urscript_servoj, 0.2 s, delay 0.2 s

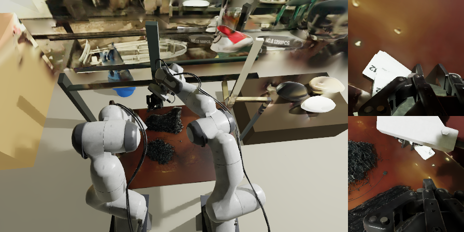R joints 18 52 7 -67 38 97 44, 568 179 156, -50 55 -67, 62 77 16, 2. L joints -15 16 19 -150 7 160 -132, 407 302 14, -8 11 -99, -79 -62 0, 28. Camera -111 11 1247, 51 0 -86, 1 -100 1
servoj([0.3163, 0.9042, 0.1219, -1.1653, 0.6678, 1.6905, 0.7724]) # right
rq_move(249) # right
servoj([-0.2562, 0.2720, 0.3300, -2.6118, 0.1168, 2.8006, -2.3024]) # left
rq_move(175) # left

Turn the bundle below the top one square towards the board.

servoj([0.3366, 0.9607, 0.1322, -1.1317, 0.7293, 1.7197, 0.9124]) # right
rq_move(250) # right
servoj([-0.1989, 0.2376, 0.3249, -2.6515, 0.1561, 2.8398, -2.0964]) # left
rq_move(173) # left
